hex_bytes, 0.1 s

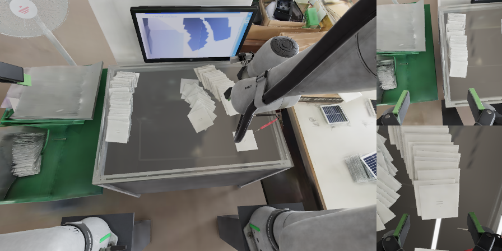R 235 629 443, -2 97 25, 95 -6 32, 90. L -378 320 250, -2 89 46, 100 0 4, 91. Camera 718, 3 90 43, 100 -3 0

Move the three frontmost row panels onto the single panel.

8127F982D800800800018800800800800800800004
